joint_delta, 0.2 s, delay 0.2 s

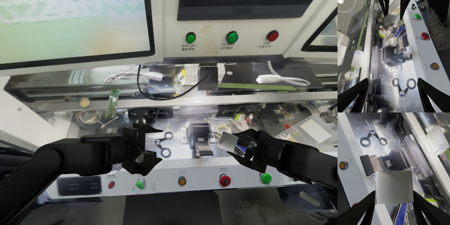R joints 18 36 5 -122 -12 44 39, 367 -180 186, 48 51 -71, 87 -38 32, 55. L joints 1 -38 -31 127 4 -47 -29, 347 54 238, 30 -77 -56, -87 3 -50, 75. Torso joints 20. Base. Camera 217 24 642, 50 0 -87, 0 -100 0

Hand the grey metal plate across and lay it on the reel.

R409413647477624556503488 L500500500500500500500501 B500500500
